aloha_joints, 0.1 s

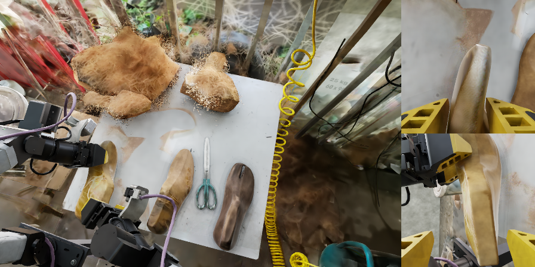R joints 75 106 57 20 10 79, 155 171 110, 39 79 -48, 6 -54 -84, 72. L joints 8 82 44 -41 32 -10, 265 260 69, 24 -49 -84, 18 -82 54, 36. Camera 158 -73 762, 36 12 -93, 31 -95 0
[0.142, 1.431, 0.776, -0.719, 0.552, -0.172, 0.39, 1.317, 1.851, 0.987, 0.356, 0.181, 1.371, 0.76]

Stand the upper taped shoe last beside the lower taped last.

[0.143, 1.432, 0.778, -0.719, 0.560, -0.172, 0.00, 1.316, 1.878, 0.979, 0.410, 0.188, 1.353, 0.77]
